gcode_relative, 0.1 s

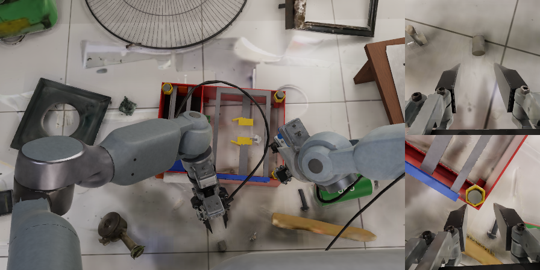R 330 -142 145, 13 6 -99, 49 -87 1, 30. L 206 20 44, -63 -22 -75, -32 95 0, 36. Camera 105 62 1183, 30 -1 -96, -2 -100 0

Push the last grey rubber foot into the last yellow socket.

T1 G91 G1 X0.0 Y0.0 Z0.0 A0.0 B0.0 C0.0 S30.5
T2 G91 G1 X-4.1 Y-1.3 Z-3.7 A0.0 B0.2 C-0.6 S36.2
